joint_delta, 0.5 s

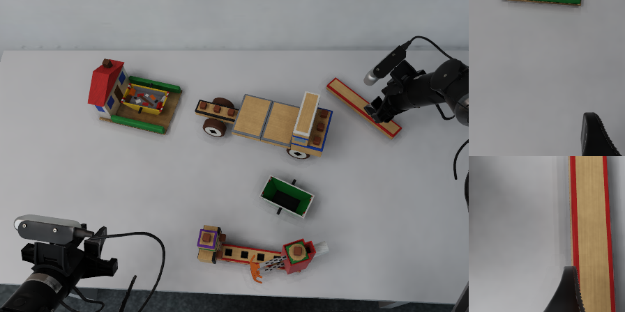R joints -5 120 -86 32 42 -70, 487 -264 60, 38 32 -87, 69 -72 4, 51. L joints -10 22 -20 2 43 -2, 171 273 171, 74 -12 -66, -17 -99 -1, 28. Camera 1 -6 849, 41 6 -91, 1 -100 -6

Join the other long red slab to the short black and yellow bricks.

R499505497505512495499 L498498502506492494501
